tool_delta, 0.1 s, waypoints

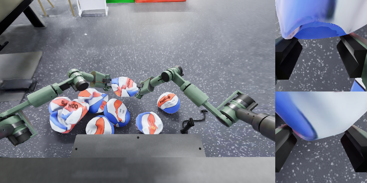R -1 759 551, -43 84 33, 26 -24 94, 54. L -193 738 604, 37 80 47, -4 52 -85, 41. Base. Camera 927, 0 81 59, 100 0 0

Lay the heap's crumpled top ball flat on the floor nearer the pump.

R450508518502505497499 L522512546502500495501 B500500499
